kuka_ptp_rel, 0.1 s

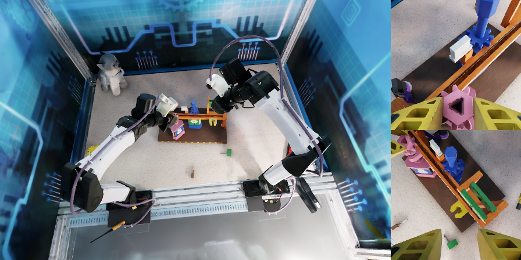R joints 34 86 104 -78 -5 -9, 272 -107 311, 37 35 -86, 71 -71 2, 28. L joints -29 75 56 -23 16 15, 309 83 196, 49 -58 -65, -77 -64 -2, 23. Camera -185 9 982, 46 -2 -89, -9 -100 -2

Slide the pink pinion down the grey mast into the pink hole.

R: GRIP(28.6)
L: PTP_REL {A1 0.02, A2 0.02, A3 0.03, A4 0.07, A5 0.01, A6 0.03}
L: GRIP(0.0)
